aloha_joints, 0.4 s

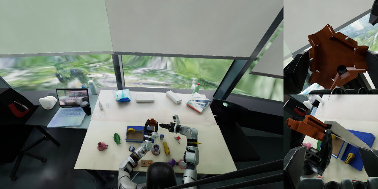R joints -83 -36 8 51 52 77 37, 410 -60 212, 42 81 -40, 42 -57 -70, 70. L joints -51 20 -41 18 0 -1 37, 431 10 222, 88 -22 43, 3 -86 -51, 68. Camera -73 66 1016, 70 4 -71, 6 -100 0
[-0.882, 0.348, -0.723, 0.310, -0.001, -0.016, 0.639, 0.83, -1.444, -0.637, 0.136, 0.896, 0.900, 1.337, 0.638, 0.86]

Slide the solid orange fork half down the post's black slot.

[-0.899, 0.335, -0.729, 0.346, 0.007, -0.042, 0.642, 0.33, -1.444, -0.637, 0.136, 0.896, 0.900, 1.337, 0.638, 0.86]
